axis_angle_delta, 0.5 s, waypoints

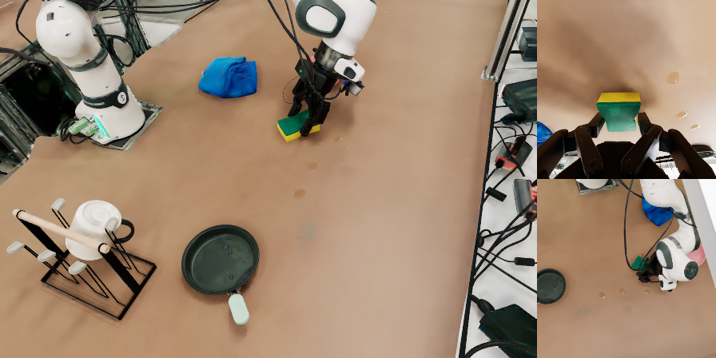R 526 135 17, -38 -38 -84, 71 -71 0, 63. Camera 867 -608 730, -35 56 -75, 91 41 -13

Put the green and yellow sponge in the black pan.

position: -0.2 0.2 -0.1; rotation: 0.99 -0.06 -0.10 0.6; gripper: 2.0
